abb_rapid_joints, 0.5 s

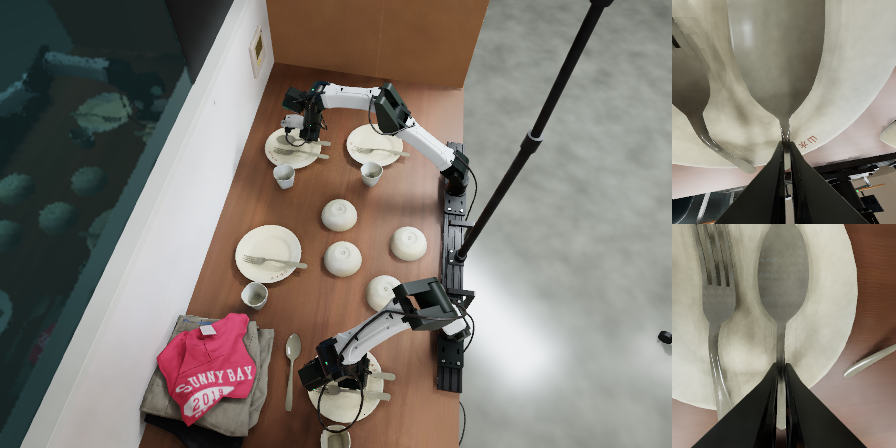R joints -14 150 137 -65 5 -15, 530 -383 35, 17 -12 -98, 1 -99 12, 10. L joints 31 114 74 -69 -3 30, 231 398 38, -30 -14 -94, 2 -99 14, 9. Camera 255 695 1252, 8 -52 -85, -99 -16 0
T_ROB_R: MoveAbsJ [-13.5,150.0,136.5,-65.4,4.6,-14.8], vmax, fine, tool0;
T_ROB_R: g_MoveTo 10.2;
T_ROB_L: MoveAbsJ [30.6,114.3,74.4,-69.3,-3.4,30.4], vmax, fine, tool0;
T_ROB_L: g_MoveTo 9.4;

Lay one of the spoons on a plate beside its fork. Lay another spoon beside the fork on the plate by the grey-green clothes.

T_ROB_R: MoveAbsJ [-13.5,149.5,136.2,-65.3,4.0,-14.7], vmax, fine, tool0;
T_ROB_R: g_MoveTo 0.0;
T_ROB_L: g_MoveTo 0.0;
